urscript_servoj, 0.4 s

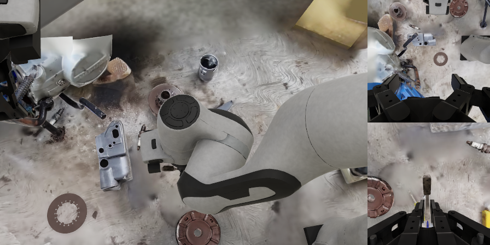R joints 45 5 11 -146 -1 149 -76, 248 63 107, -3 -2 -100, 100 -4 -3, 10. L joints 0 -43 0 -125 -1 82 45, 299 304 521, 0 -1 -100, -100 2 0, 85. Camera 0 104 1019, 37 -6 -93, -17 -99 0
servoj([0.7909, 0.0829, 0.1914, -2.5506, -0.0120, 2.6041, -1.3264]) # right
rq_move(224) # right
servoj([-0.0047, -0.7567, -0.0086, -2.1825, -0.0090, 1.4275, 0.7866]) # left
rq_move(0) # left

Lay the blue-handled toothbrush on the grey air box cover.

servoj([0.8010, 0.1604, 0.2040, -2.4613, -0.1904, 2.6398, -1.5229]) # right
rq_move(254) # right
